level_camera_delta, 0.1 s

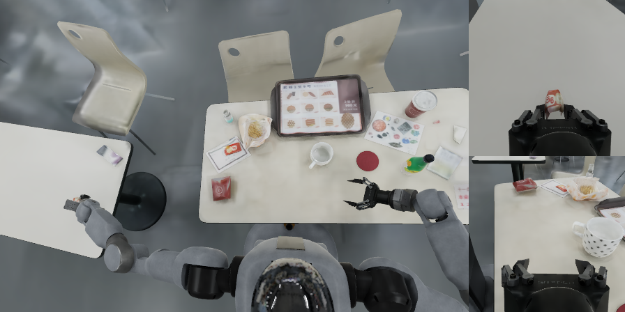R 234 1199 121, -75 62 23, 30 0 95, 79. L -1030 1295 105, -71 67 22, 31 2 95, 31. Camera 1314, -17 96 23, 98 18 0

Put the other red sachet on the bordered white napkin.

R500500500500500500501 L501497501500500500497
